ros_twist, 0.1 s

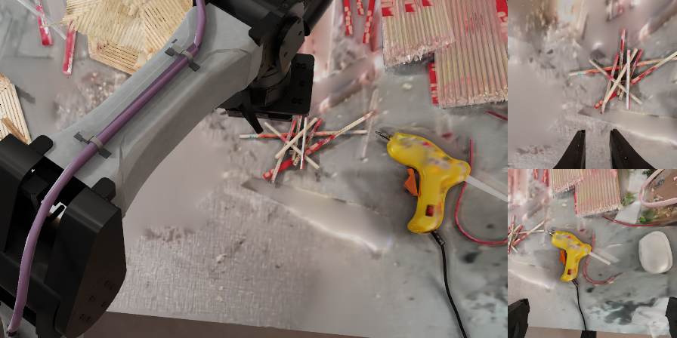R 273 -278 307, 45 1 -89, -2 -100 -3, 90. L 360 6 143, 16 -1 -99, -10 -100 0, 16. Camera 9 -8 867, 35 3 -94, 2 -100 -3

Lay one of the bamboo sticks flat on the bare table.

right_twist: {linear: {x: 0.000, y: 0.000, z: 0.000}, angular: {x: 0.00, y: 0.00, z: 0.00}}
right_gripper: {position: 0.090}
left_twist: {linear: {x: 0.033, y: -0.103, z: -0.166}, angular: {x: 0.01, y: 0.58, z: -0.04}}
left_gripper: {position: 0.016}
